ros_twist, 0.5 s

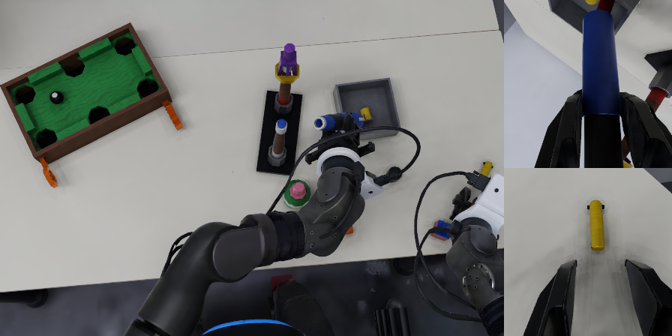R 238 -395 28, 60 -42 -68, -58 -81 -1, 34. L 362 -170 111, 82 -21 -53, -17 80 -58, 28. Camera 75 -3 946, 26 -3 -96, -10 -100 0

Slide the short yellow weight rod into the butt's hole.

right_twist: {linear: {x: -0.001, y: -0.002, z: -0.003}, angular: {x: 0.00, y: 0.00, z: 0.00}}
right_gripper: {position: 0.034}
left_twist: {linear: {x: 0.000, y: 0.000, z: 0.000}, angular: {x: 0.00, y: 0.00, z: 0.00}}
left_gripper: {position: 0.000}
